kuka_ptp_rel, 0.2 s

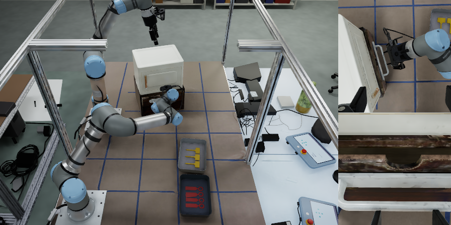R joints 130 -43 62 -128 -54 299, 466 394 159, -17 62 -77, 96 27 0, 59. L joints -73 -91 -32 -132 86 16, 426 336 692, 26 0 -97, -1 -100 0, 87. Camera 496 -1158 1490, 0 74 -68, 100 0 0

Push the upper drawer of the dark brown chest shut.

R: PTP_REL {A1 -0.01, A2 0.04, A3 -0.07, A4 0.04, A5 0.00, A6 -0.02}
R: GRIP(58.4)
L: GRIP(87.8)
